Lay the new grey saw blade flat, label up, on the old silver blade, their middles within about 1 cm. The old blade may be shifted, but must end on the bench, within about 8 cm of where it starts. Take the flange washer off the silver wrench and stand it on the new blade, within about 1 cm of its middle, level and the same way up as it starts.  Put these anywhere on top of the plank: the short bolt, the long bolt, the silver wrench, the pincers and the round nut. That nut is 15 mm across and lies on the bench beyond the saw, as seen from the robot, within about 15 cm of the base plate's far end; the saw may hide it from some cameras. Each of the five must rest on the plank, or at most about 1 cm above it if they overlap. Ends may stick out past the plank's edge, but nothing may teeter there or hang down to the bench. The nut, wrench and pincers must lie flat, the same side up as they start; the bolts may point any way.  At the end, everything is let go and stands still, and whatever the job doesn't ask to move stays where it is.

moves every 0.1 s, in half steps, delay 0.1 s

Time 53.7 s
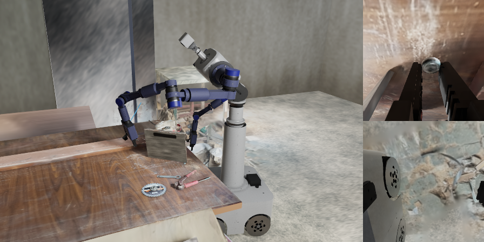C520 R519800901486599497492502600082e600677914 L423699710523597508461501592013e480601665

L487480708504502498490e458518642
L503486673504502496490e475516618
L506492607e488512575
L505498543e497506530
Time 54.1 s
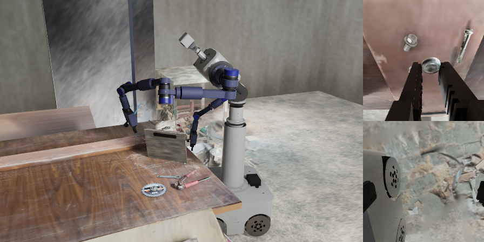C520 R520800902486599497493502600082e601677914 L421695747525596510463500593013e472604688

L501500508
hold
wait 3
L500512498
L500524498
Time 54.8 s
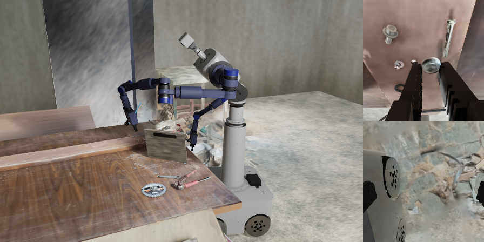C520 R520800902486599497493502600082e601677914 L421696747526596510463500593013e471605692

L502528498
L500528498
L500528498502500500490
L500528498
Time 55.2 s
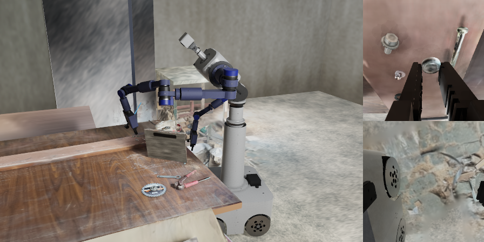C520 R520800902486599497493502600082e601677914 L421701746526596511462500593013e472608692

L500528498
L500528500
L502516500
L502510500
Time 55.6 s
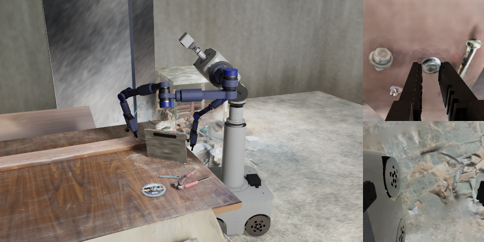C520 R520800902486599497493502600082e601677914 L422706746526596511462500593013e472611692

L500510500
L500506500500500500514
L500502500500502500512
L500500498500500500506
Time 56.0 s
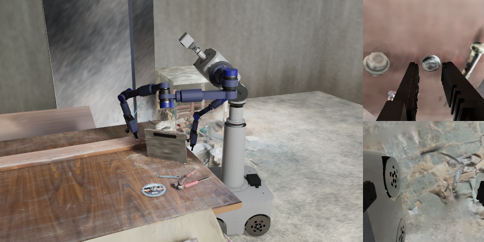C520 R520800902486599497493502600082e601677914 L421707746526596511463499593025e472612693

hold
hold
hold
L500490500
L500478500
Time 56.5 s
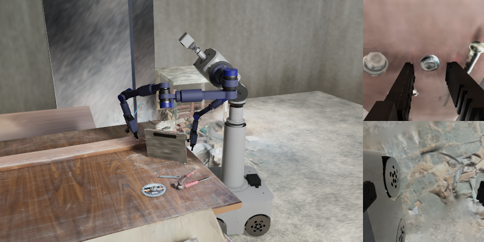C520 R520800902486599497493502600082e601677914 L422707747526596511463500593024e472611693

L500450498500500500521
L500426498500500500521
L498450498500500500511
L498486498
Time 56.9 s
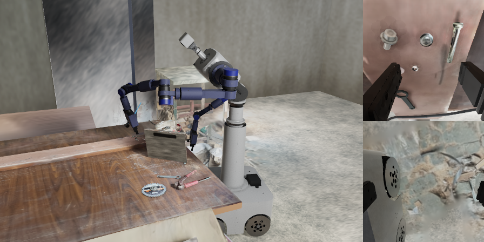C520 R520800902486599497493502600082e601677914 L421696747525596511463499593045e472606691

hold
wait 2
L499500490e501498492
L492500461498502504500e503494474
L486502418493504507500e507488448
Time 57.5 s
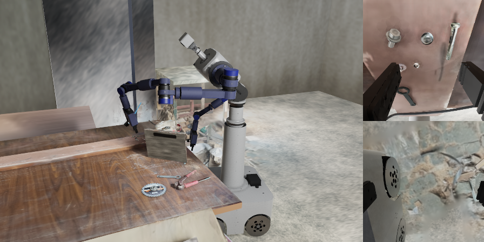C520 R520800902486599497493502600082e601677914 L421696744526596510464500593046e472604687

L483502378491506509500e514482425
L484498346489506509500e522478406
L492496320489508509500e533476391
L506496302489510509500e547474376
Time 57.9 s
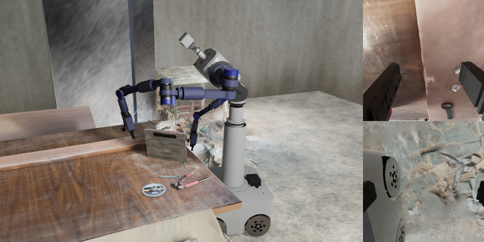C520 R520800902486599498493501600082e601677914 L419696713520598501470505595046e477601669

L524498289487510509500e562474368
L542498287489512507500e578476365
L564500293491512505500e594482365
L582504307494512503500e610488371
